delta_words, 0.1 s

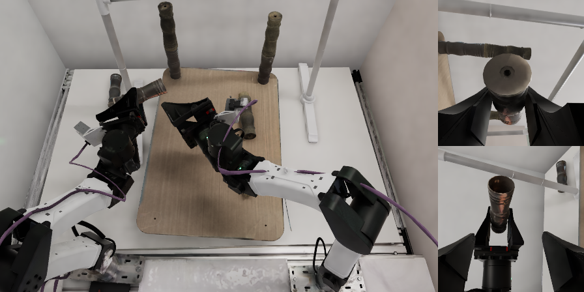R -103 671 477, -50 3 86, 23 97 10, 84. L -214 672 527, -23 -4 97, -13 -99 -7, 37. Camera 961, 1 87 50, 100 -1 0

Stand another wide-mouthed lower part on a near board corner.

R left 3 up 16 away 1 tipaway 1 tipleft 3 open 1 L right 2 up 8 tipaway 2 tipright 2 close 37
